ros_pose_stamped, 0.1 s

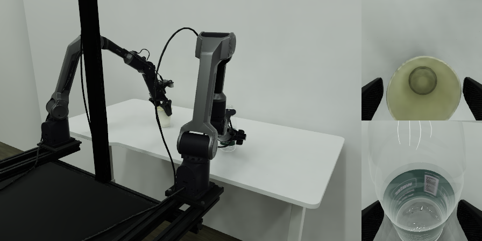R 351 -228 51, 84 19 -51, 21 -98 0, 85. L 431 136 77, 35 -16 -92, -43 -90 0, 95. Camera -630 -690 476, 78 54 -32, 57 -82 0
right_pose: {position: {x: 0.3509, y: -0.2285, z: 0.0511}, orientation: {x: -0.864, y: -0.092, z: -0.492, w: 0.055}}
right_gripper: {position: 0.0850}
left_pose: {position: {x: 0.4307, y: 0.1363, z: 0.0767}, orientation: {x: 0.957, y: -0.214, z: 0.192, w: 0.043}}
left_gripper: {position: 0.0948}

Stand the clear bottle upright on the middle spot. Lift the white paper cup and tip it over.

right_pose: {position: {x: 0.3539, y: -0.2284, z: 0.0501}, orientation: {x: -0.867, y: -0.093, z: -0.487, w: 0.055}}
right_gripper: {position: 0.0838}
left_pose: {position: {x: 0.4309, y: 0.1361, z: 0.0769}, orientation: {x: 0.957, y: -0.214, z: 0.192, w: 0.043}}
left_gripper: {position: 0.0934}
